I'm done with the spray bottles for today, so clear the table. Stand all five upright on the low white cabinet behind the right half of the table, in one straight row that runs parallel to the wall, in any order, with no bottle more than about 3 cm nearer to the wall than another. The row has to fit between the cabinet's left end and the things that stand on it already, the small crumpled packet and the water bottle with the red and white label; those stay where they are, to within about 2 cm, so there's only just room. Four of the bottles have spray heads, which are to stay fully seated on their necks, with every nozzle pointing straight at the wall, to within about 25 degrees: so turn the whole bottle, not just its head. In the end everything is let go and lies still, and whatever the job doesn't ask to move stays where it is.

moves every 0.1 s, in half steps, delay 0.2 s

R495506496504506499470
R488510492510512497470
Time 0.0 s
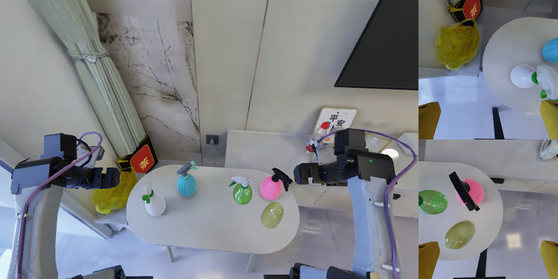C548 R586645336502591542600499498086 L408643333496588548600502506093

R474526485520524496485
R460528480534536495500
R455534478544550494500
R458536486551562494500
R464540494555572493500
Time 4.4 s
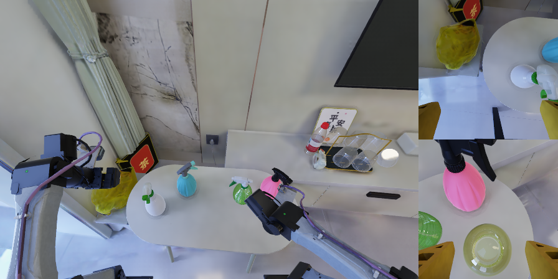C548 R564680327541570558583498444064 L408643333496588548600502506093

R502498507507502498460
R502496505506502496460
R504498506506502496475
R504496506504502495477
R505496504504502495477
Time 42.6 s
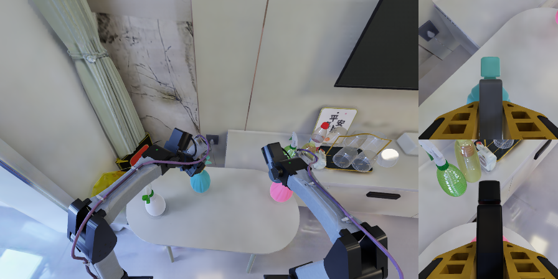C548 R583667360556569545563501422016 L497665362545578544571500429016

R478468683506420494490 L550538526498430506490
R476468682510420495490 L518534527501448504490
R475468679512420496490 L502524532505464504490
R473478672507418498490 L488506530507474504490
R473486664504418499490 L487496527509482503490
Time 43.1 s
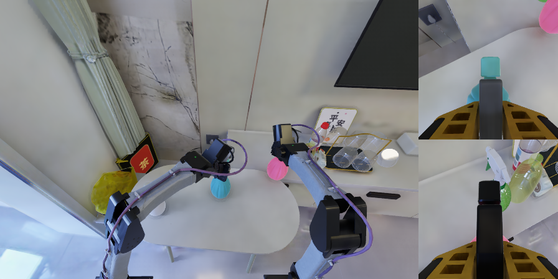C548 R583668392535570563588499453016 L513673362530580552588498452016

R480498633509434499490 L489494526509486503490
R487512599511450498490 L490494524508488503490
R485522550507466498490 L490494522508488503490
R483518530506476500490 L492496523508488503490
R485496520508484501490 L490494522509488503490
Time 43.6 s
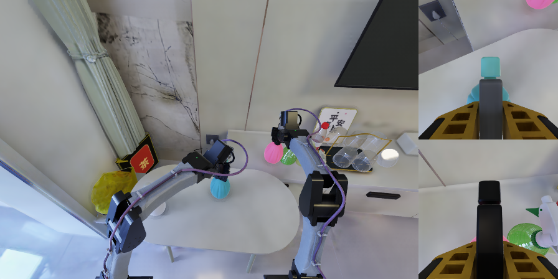C548 R582675414514571570598498483016 L513673363528580553589498455016

R488490515508488501490 L490494522509488505490
R490494511506490502490 L492496523509488505490
R490496511506490502490 L492496523508488503490
R490496511506490502490 L492496523508490503490
R490496511506490502490 L492494523508490503490
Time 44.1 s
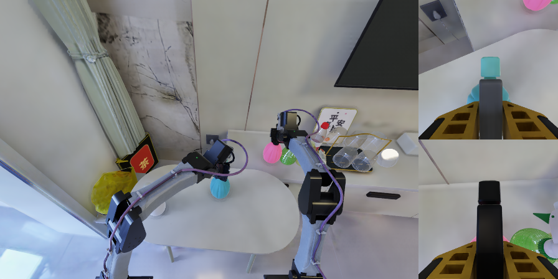C548 R582674415512570571599498485016 L513673363528580553589498455016

R490496509506490502490 L492496523507490504490
R492498510506490502490 L492496523507490504490
R492496510504490501490 L492496523508490503490
R492496510504492501490 L493496521508490503490
R492494510506492502490 L492496523507490504490
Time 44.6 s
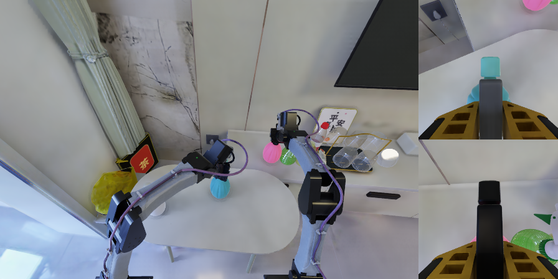C548 R581675415512569571599498485016 L513673363528580553590498455016

R492494510506492502490 L492496523507490504490
R492494510506492502490 L492496523508490503490
R492496510504492501490 L493496521507490504490
R493496508504492501490 L493496521507490504490
R493496508504492501490 L492496523508490503490
R495496509504494501490 L492496523507490504490
R495496509504494501490 L493496521507490504490
R496496507504494501490 L493496521507490504490
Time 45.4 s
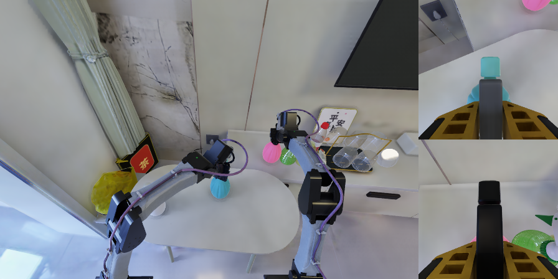C548 R581674415511569572599498487016 L513673363528580553590498455016

R496496507504494501490 L492496523507490504490
R496496507504494501490 L492496523507490504490
R496496507504494501490 L492496523507490504490
R496496507504494501490 L493496521507490504490
R498498506 L493496521507490504490
L490498518507490504490
L490498516505492504490
L491498514505492504490
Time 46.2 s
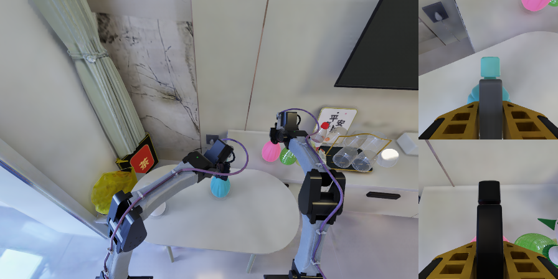C548 R580674416509568573599499489016 L513673364527579554590499456016

L491498514505492504490
L493498514505492504490
L493498514505492504490
L493498514506492502490
L493498514505492504490
R506516500498502499490 L492504512506494502490
R510534501 L490510511506494502490
R515544501 L490512511506494502490
R515548501498504499490 L489512509506494500490
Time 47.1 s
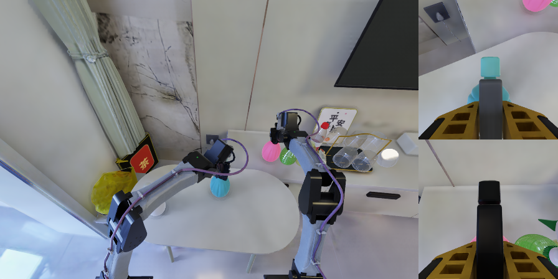C548 R581676416509568573599499489016 L512674364527579555590499457016

R509534505 L490504509508494501490
R506522506 L490498511509494499490
R502514505502502501537 L490488511509494499537
R501514503500502500537 L489488509506494500537
R502514501497502501527 L487488506506494500527
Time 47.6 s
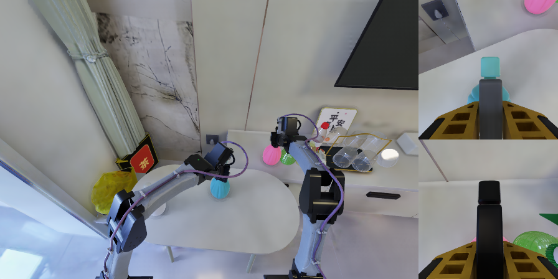C548 R583681416509567573599499488039 L513676365527579555590499457038

R503512499 L487488508506494500500
R501514498 L487488508506494502500
R501512498 L485488506506494502500
R501512498 L485488506506494502500
R499476489500502500500 L480464502506494502500
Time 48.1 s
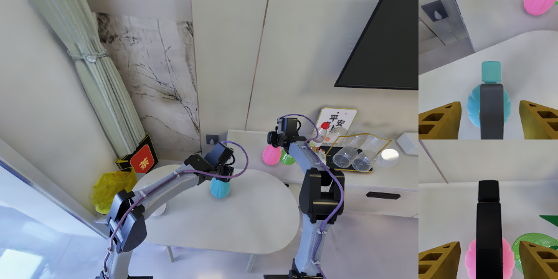C548 R583681416509567573599499488052 L513676365527579555590499457052

R500440481502502501500 L476442496506494500500
R494400462503504499500 L456402485506490500500
R488360443504506499500 L439366475506488500500
R456344417504510499506 L395362462503478503511
R426346401504514499506 L352376449499468508511
R394378390500518500500 L322418439492460512506
R381422383496522501500 L306456438488454515500
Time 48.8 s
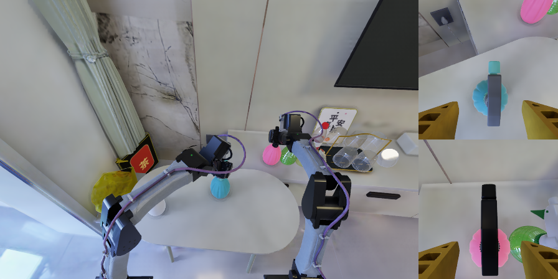C548 R579666409510566574599500487058 L506659359527577557592498460062

R390470378490528499500 L298492435483452518500
R405494377486534497500 L304506431484452516500
R412484381492538497500 L310506431485452514500
R413460384500540500500 L311502429488450511500
R414472386499540496500 L320506428487452506500
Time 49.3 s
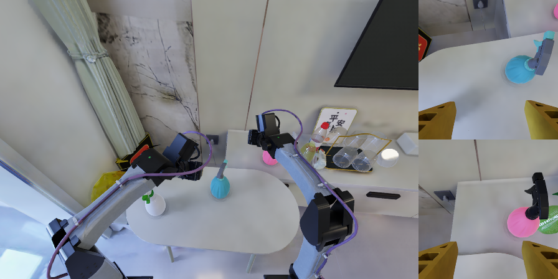C548 R548657392512567573599500483058 L473652348511582556599498484063

R416484389498542493500 L327518424486456504500
R420488394500542494500 L351528436487462506500
R421504397499542491500 L374536448489470507500
R439528405493538489500 L417536465489480507500
R456534413494534487500 L446534473489488507500
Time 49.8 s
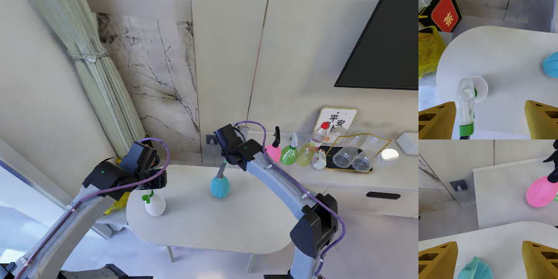C548 R521656374519568571596504471058 L443653338496584554599498511063

R492524436496530486500 L472520482492494506500
R516512459498526487500 L481514483494498504500
R530496474501520485500 L482508485496498505500
R531488483503516486500 L480508485496498505500
R532484486503512484500 L482506485497498503500
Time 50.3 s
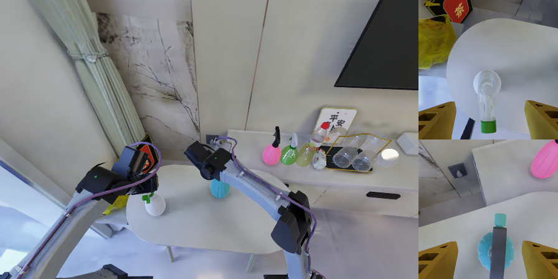C548 R510663364525571566592504460058 L439657336493586551599500515063

R530484487501510484500 L482506485497498503500
R529484489502508482500 L482504485497498503500
R527484488502508482500 L482504485496498505500
R527486488502506482500 L482504485496498505500
R527486488502506482500 L482504485496498505500
